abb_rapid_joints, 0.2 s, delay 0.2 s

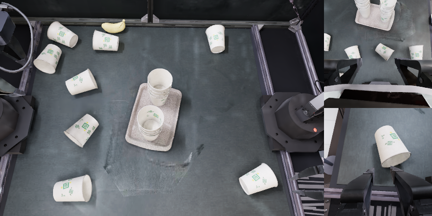R joints 113 -9 58 -49 70 137, -201 -386 88, -5 75 -66, 99 11 5, 25. L joints 6 -50 35 -1 76 7, 14 272 279, 0 -48 -88, -100 -2 1, 63. Camera -244 0 711, 40 -5 -92, -2 -100 5
T_ROB_R: MoveAbsJ [113.1,-8.6,58.0,-49.1,69.9,136.7], vmax, fine, tool0;
T_ROB_R: g_MoveTo 24.7;
T_ROB_L: MoveAbsJ [6.1,-49.6,35.1,-0.9,76.2,6.8], vmax, fine, tool0;
T_ROB_L: g_MoveTo 63.4;

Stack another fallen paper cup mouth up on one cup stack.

T_ROB_R: MoveAbsJ [119.4,-3.6,64.0,-54.8,66.3,147.1], vmax, fine, tool0;
T_ROB_R: g_MoveTo 25.5;
